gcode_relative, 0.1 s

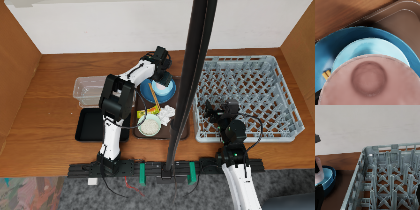R 242 -231 201, 100 8 -6, 7 -99 -12, 93. L 445 8 107, 36 -22 -91, -51 -86 1, 73. Camera -174 35 914, 50 0 -87, -2 -100 -1

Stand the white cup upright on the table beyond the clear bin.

T2 G91 G1 X0.7 Y-0.2 Z3.1 A0.0 B0.0 C0.0 S68.1
